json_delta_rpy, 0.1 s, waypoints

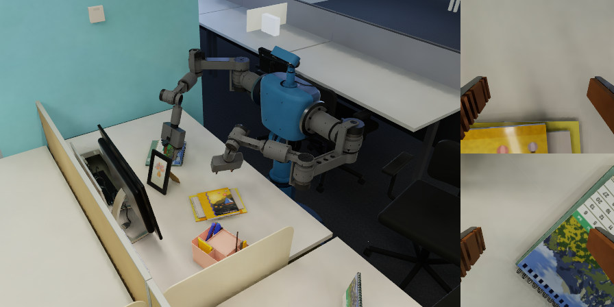R 500 -300 84, 29 6 -96, 17 -99 -1, 68. L 355 -20 93, -19 -51 -84, -94 34 0, 67. Camera 1211 1300 1269, -46 -68 -56, -83 56 0

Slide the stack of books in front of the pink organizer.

{"right": {"position": {"x": 43.2, "y": -105.9, "z": 5.4}, "rotation": {"roll": -0.3, "pitch": -2.5, "yaw": -25.1}, "grip": 1.00}, "left": {"position": {"x": 3.1, "y": 2.5, "z": -0.6}, "rotation": {"roll": 0.3, "pitch": -0.4, "yaw": 0.6}, "grip": 1.00}}
